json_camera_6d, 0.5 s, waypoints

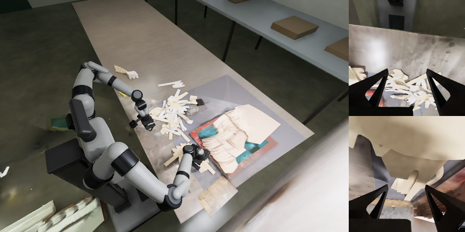R 175 309 1050, 23 72 66, 62 -62 47, 89. L -188 66 1121, -1 60 80, -59 -65 48, 90. Camera 1046, 1 -61 -80
{"right": {"position": [0.175, 0.309, 1.050], "rotation": [-0.748, -0.302, 0.591, 0.624, -0.624, 0.471], "gripper": 0.089}, "left": {"position": [-0.188, 0.066, 1.121], "rotation": [-0.810, 0.463, -0.360, -0.586, -0.649, 0.484], "gripper": 0.090}}

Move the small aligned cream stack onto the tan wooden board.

{"right": {"position": [0.173, 0.311, 1.053], "rotation": [-0.751, -0.301, 0.587, 0.622, -0.623, 0.475], "gripper": 0.031}, "left": {"position": [-0.189, 0.066, 1.122], "rotation": [-0.810, 0.462, -0.361, -0.586, -0.650, 0.485], "gripper": 0.090}}
